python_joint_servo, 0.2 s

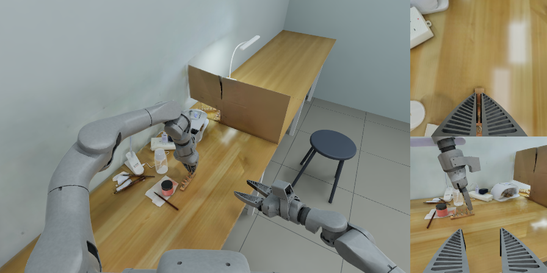R joints -119 -66 29 -132 57 -13 18, 471 -154 116, 67 66 -34, 70 -71 0, 69. L joints -30 21 110 -63 -135 61 29, 627 57 44, 24 -11 -97, -44 -90 0, 6. Camera -125 1 878, 76 0 -64, 2 -100 2
right.servo_j([-2.080, -1.153, 0.509, -2.301, 1.000, -0.232, 0.310])
right.gripper.move(0.069)
left.servo_j([-0.530, 0.358, 1.923, -1.108, -2.354, 1.070, 0.512])
left.gripper.move(0.006)

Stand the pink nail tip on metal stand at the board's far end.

right.gripper.move(0.070)
left.gripper.move(0.004)
